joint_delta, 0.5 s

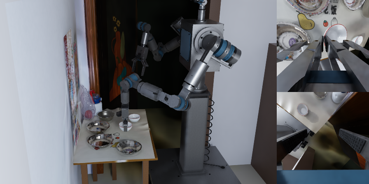R joints 135 -50 -94 -117 61 137 -6, 343 -398 289, 21 4 -98, 61 -79 10, 93. L joints -119 -85 140 -81 -41 81 -43, 470 109 88, -2 -36 -93, -8 -93 36, 5. Camera 569 1776 941, -10 -93 -34, -99 11 0

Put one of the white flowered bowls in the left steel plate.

R500500500500500500500501 L537644450412463532559495
